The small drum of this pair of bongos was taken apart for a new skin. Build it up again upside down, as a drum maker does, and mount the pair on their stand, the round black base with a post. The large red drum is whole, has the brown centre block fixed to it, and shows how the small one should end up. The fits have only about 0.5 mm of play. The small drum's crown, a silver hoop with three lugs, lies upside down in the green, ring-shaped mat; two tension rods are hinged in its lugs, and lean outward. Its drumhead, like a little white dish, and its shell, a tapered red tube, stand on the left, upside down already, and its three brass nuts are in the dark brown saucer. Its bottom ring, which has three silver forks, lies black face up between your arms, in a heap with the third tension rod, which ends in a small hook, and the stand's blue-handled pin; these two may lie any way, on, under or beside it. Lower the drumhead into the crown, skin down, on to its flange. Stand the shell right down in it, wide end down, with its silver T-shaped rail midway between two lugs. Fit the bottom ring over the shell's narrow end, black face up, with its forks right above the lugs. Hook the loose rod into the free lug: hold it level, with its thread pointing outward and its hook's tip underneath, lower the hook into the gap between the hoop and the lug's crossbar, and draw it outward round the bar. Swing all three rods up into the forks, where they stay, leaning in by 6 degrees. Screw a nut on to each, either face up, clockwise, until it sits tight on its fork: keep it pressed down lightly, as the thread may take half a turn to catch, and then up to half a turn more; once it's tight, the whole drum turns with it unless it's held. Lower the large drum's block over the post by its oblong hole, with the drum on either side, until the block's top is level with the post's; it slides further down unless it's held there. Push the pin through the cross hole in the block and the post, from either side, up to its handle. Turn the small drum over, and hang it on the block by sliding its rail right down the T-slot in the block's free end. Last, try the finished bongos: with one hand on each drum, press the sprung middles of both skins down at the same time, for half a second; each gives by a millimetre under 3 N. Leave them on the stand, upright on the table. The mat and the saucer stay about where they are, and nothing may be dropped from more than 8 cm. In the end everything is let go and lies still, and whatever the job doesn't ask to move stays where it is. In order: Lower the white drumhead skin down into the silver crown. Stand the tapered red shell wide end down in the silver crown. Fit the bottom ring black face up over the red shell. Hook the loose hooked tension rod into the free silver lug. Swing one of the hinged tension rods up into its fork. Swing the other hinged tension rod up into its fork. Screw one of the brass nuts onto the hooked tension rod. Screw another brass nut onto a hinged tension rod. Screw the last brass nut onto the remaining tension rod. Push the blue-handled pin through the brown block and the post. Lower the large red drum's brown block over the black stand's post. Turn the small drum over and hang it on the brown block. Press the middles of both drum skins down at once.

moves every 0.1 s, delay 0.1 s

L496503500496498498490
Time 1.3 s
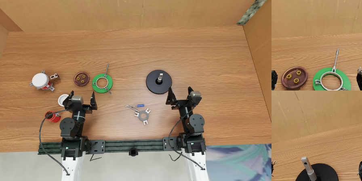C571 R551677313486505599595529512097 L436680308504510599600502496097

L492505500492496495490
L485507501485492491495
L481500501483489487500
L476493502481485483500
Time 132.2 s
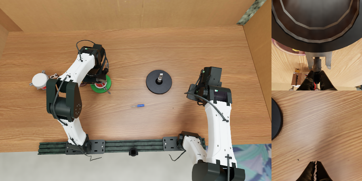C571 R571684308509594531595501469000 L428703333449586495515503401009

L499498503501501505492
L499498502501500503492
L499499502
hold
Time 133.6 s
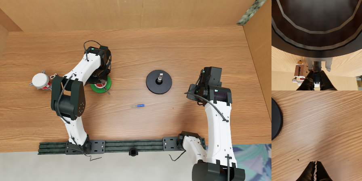C571 R571684308509594531595501469000 L429702333437578496514506401009

L509497501502499505492
L511498500502499504492
L509499500
L508499501
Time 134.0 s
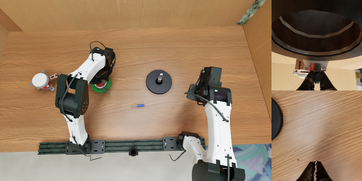C571 R571684308509594531595501469000 L430702333431572496514508401009

L507499501
L506499501501500497492
L507499501501501497492
L506499500500501497492
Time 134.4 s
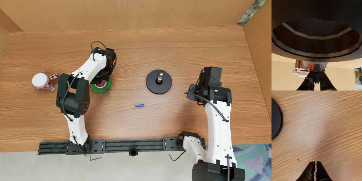C571 R571684308509594531595501469000 L430702333431572496514508401009

L506499500500501497492
L506499500500500497492
L505499500500500497492
L505500500500500497492
L504501499
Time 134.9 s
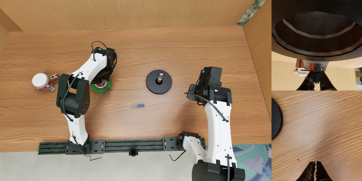C571 R571684308509594531595501469000 L430701334431572497514508401009

L503501499
L503500500
L502500500
hold
hold
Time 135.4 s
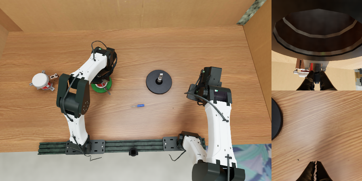C571 R571684308509594531595501469000 L431702334432573496514508401009

hold
hold
L501500500499500501492
L501500501498500502492
L501501502498500503492
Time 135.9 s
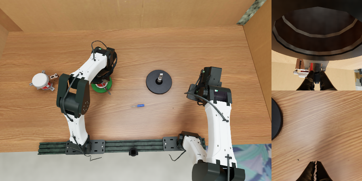C571 R571684308509594531595501469000 L431701334432573496514508401009

L500504502497500504492
L500507502496500506492
L499508501496500507492
L498508500497499506492
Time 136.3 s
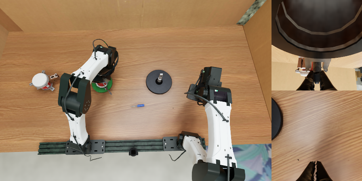C571 R571684308509594531595501469000 L433700335431572495513506401009

L496506500498499505492
L495505499499499504492
L495505499499499504492
L495505499499499504492
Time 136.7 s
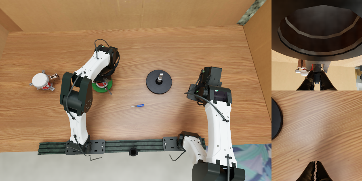C571 R571684308509594531595501469000 L433701335431572495513506401009

L496505499498500504492
L496503499499500504492
L496500500499500503492
L496499500
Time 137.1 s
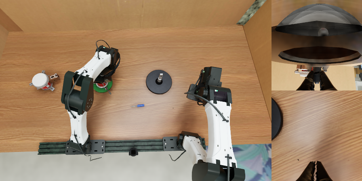C571 R571684308509594531595501469000 L433702334430571494514505401009

L496499500
L496498500
L496498500
L497499500
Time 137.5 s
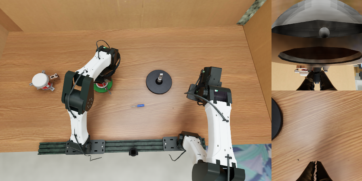C571 R571684308509594531595501469000 L433702334429570493514504401009

hold
hold
hold
hold
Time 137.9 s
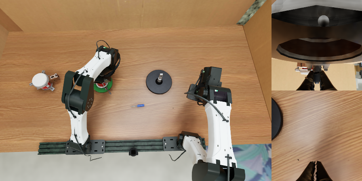C571 R571684308509594531595501469000 L433702335428569494513505401009

L502500500500502503492
L505499501500503507492
L505499501499504510492
L507498502500506511492
L507498502500506511492
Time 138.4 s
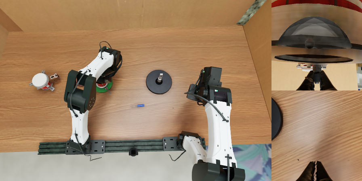C571 R571684308509594531595501469000 L434702335423563495509504401009

L506498501499506512492
L506500501499505512492
L506501501498505511492
L505501501498505510492
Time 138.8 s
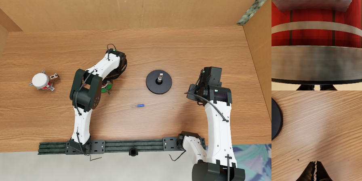C571 R571684308509594531595501469000 L436701336415553499503504400009

L505501501497504509492
L503501500498503507492
L502502499498502504492
L501500498
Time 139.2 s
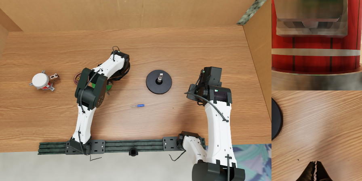C571 R571684308509594531595501469000 L437702336412547501500503400009

L500500498
L500500498
L500500498
L500500498
hold
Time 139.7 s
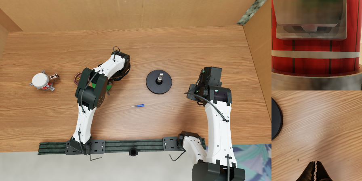C571 R571684308509594531595501469000 L437702336411547502500503400009

L500500498
L500501498
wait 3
L500501498499500500524
L500501498499500500524
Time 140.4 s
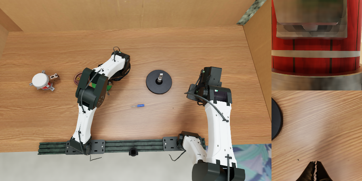C571 R571684308509594531595501469000 L437701336411546501499502400015

L500502499500500500517
L500502500
hold
hold
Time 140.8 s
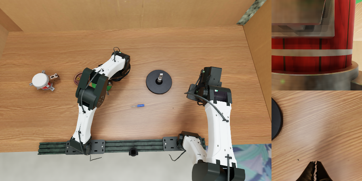C571 R571684308509594531595501469000 L437701335411545501499501400032

L496497498502498494500
L491493496503497489500
L492483495503497481500
L494472497504497473500
L497463496505497465500
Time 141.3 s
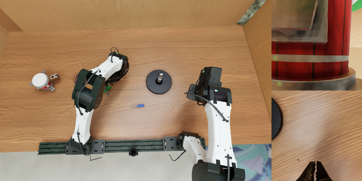C571 R571684308509594531595501469000 L436701335418557503501505400032

L501460494504498460500
L523473480506493460500
L545489467509489461500
L560503458510482462500
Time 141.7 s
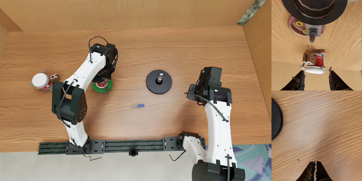C571 R571684308509594531595501469000 L438691331443582504509511401032

L566506455512476462500
L561502456513471463468
L556499457513470465468
L548501462511472469490
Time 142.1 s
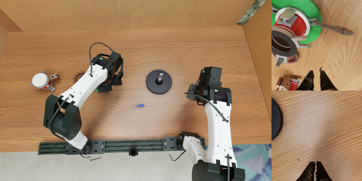C571 R571684308509594531595501469000 L456695317471595507532516407000

L541504467509475473500
L527509478505481481500
L516512488502487487500
L509506495501491491500
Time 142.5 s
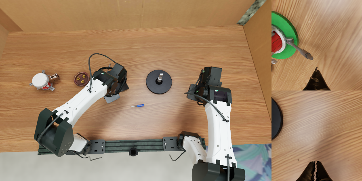C571 R571684308509594531595501469000 L465700309486598511550516415000

L506499497501494493500
L506495500502496494500
L506493501502497495500
L505493501502497495500
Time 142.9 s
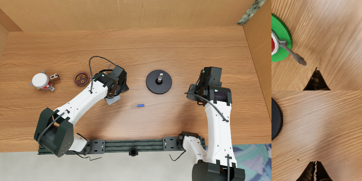C571 R571684308509594531595501469000 L465702309487599510552515416000

L505493501502497495500
L504493501502497496500
L503494501502498497500
L502496501
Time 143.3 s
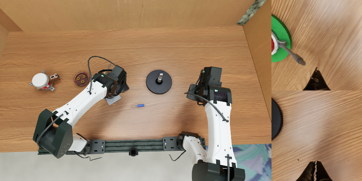C571 R571684308509594531595501469000 L466701309490599510555514418000

L501498501
hold
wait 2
L497513500500503500500
L493528499500505500500
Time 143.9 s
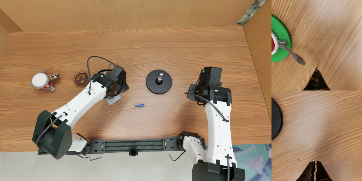C571 R571684308509594531595501469000 L467701310492599513556515418000

L489541494498506501500
L487545491496507502500
L485526497495505503500
L483510502494504504500
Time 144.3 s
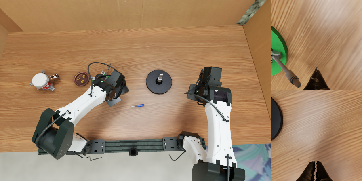C571 R571684308509594531595501469000 L465711309494599515553516416000

L484496509495503503500
L488489513496503502500
L491485519498504501500
L492485522499504501500
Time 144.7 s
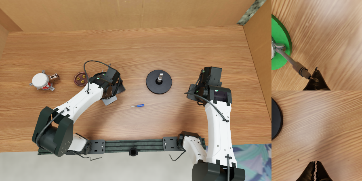C571 R571684308509594531595501469000 L461708312493599512552514416000

L490487522499503501500
L489489522498503501500
L488491523498503501500
L488493524498503501500
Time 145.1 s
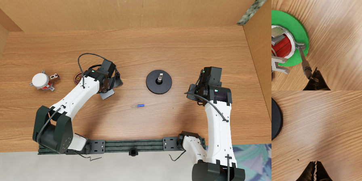C571 R571684308509594531595501469000 L457703318493599513553515416000

L489498522498504501500
L490501520498504501500
L492503515498503501500
L494503512498503501500
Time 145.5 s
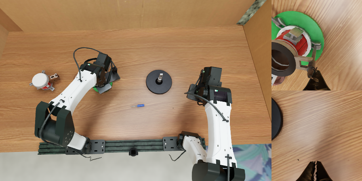C571 R571684308509594531595501469000 L454702324493599513552515416000

L496503508498503501500
L497503506498503501500
L498503505498502501500
L498503505
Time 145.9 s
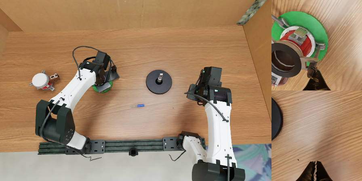C571 R571684308509594531595501469000 L454702325492599513551515415000

L498503505
L498503505
L498503503
L498502501
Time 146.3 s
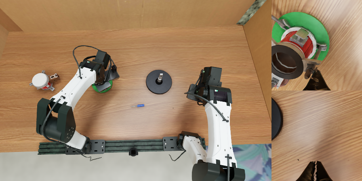C571 R571684308509594531595501469000 L453702326492599512550514415000

L499501501
hold
hold
hold
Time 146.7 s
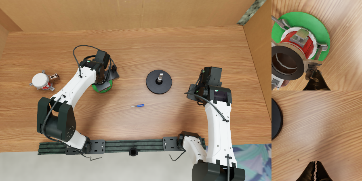C571 R571684308509594531595501469000 L453703326492599511550514414000

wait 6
L504489496501501500500
L509478492502502499500
L510472497502496500500
L511467504503490500500
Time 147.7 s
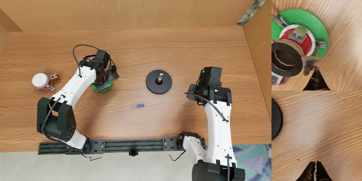C571 R571684308509594531595501469000 L453700324491599508550511414000

L511475516506478500500
L511490522507468500500
L507504522506460501500
L504509521505456501500
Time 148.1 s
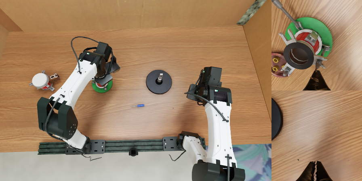C571 R571684308509594531595501469000 L457694332491599512569515429000

L502506524507454501500
L502504525509453501500
L503504525509453502500
L504504524510453502500
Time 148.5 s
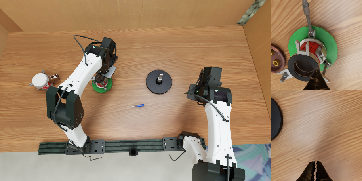C571 R571684308509594531595501469000 L457696340485598512593518467000

L505505525511454502500
L506505524511454501500
L506505524512454501500
L506505525513454501500
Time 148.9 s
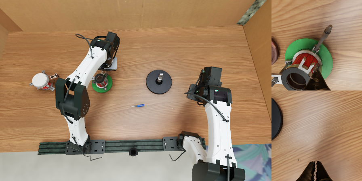C571 R571684308509594531595501469000 L459698349480597513598518512000

L507505524514455502500
L507505524514455502500
L506506524515455502500
L506507525516455501500
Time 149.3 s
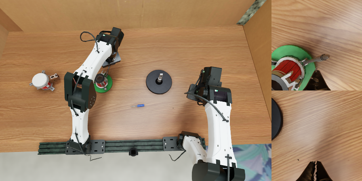C571 R571684308509594531595501469000 L461701358475596514583514554000

L505511523515458501500
L506514521515461501500
L505524515512470502500
L504531510509478502500
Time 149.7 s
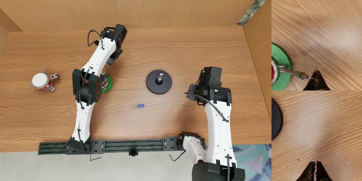C571 R571684308509594531595501469000 L462705366470594515557505582000

L503531504506487503500
L502530498503492504500
L500523492499496505500
L500517491498498505500
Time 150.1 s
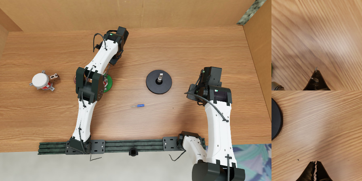C571 R571684308509594531595501469000 L463712369470594518547498588000

L500512492498499505500
L500511492499499505500
L500510492499500505500
L500510492498500505500
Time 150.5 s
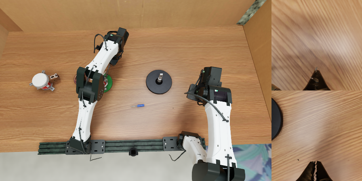C571 R571684308509594531595501469000 L462714368469594517547499589000

L501505494499500504500
L500503497
L498503497
L498502498
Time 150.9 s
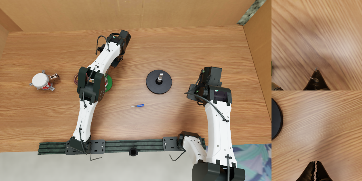C571 R571684308509594531595501469000 L463715367466593517547501588000

hold
hold
L493489497501499499500
L486479494502498498500
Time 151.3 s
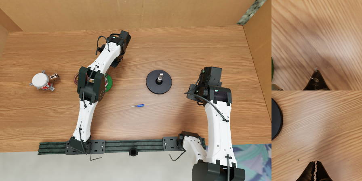C571 R571684308509594531595501469000 L462716366465592515546503588000

L486471491504498498500
L489457494507498497500
L490453495508499496500
L490458493506499497500
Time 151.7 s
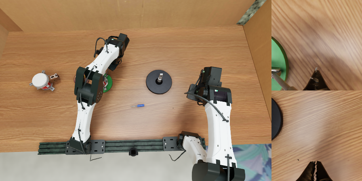C571 R571684308509594531595501469000 L460712361465592514546504589000

L489464490505499497500
L488468488504499497500
L487469486504499497500
L488469487505499497500
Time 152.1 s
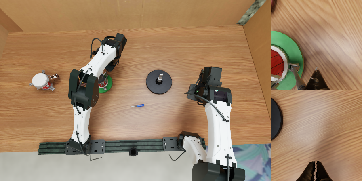C571 R571684308509594531595501469000 L457707355464592513545505589000

L490475486505500497500
L492480485504501497500
L493486487502501498500
L495489489
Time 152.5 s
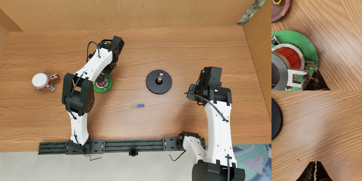C571 R571684308509594531595501469000 L454706349464592513545505589000

L497488494503501498500
L496487493502501498500
L497487495
L497488496
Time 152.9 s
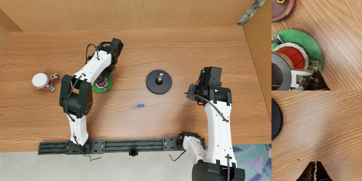C571 R571684308509594531595501469000 L454706348465592515545502589000

L497488497
L498489497
L498489497
L497489497
L498490498
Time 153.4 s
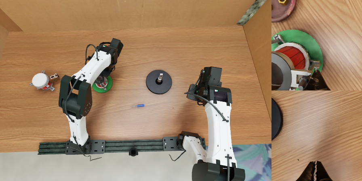C571 R571684308509594531595501469000 L454705347465592516545502589000

L499492500
L499495501
L499497501
L500498501
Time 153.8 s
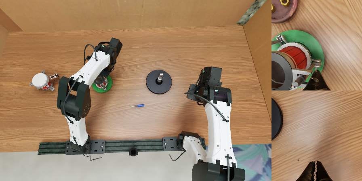C571 R571684308509594531595501469000 L454703347466593516546502589000

L500498501
L500498501
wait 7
L507502506501501500500
L513505510501503500500
L514506511
